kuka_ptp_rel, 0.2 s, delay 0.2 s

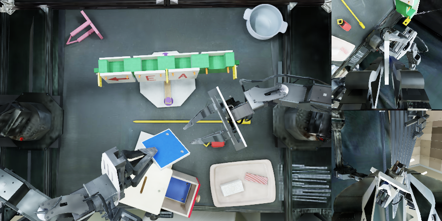R joints -17 -22 44 95 40 72, -30 -62 290, -42 87 -26, -90 -43 1, 31. L joints -30 -8 8 56 60 -15, -71 27 347, 36 -79 -49, 66 -15 73, 7. Camera 4 -9 862, 4 1 -100, 0 -100 -1

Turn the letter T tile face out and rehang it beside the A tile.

R: PTP_REL {A1 0.04, A2 -0.09, A3 -0.11, A4 0.14, A5 0.21, A6 -0.23}
R: GRIP(32.1)
L: PTP_REL {A1 0.05, A2 -0.16, A3 0.25, A4 -0.11, A5 -0.12, A6 14.02}
L: GRIP(0.0)
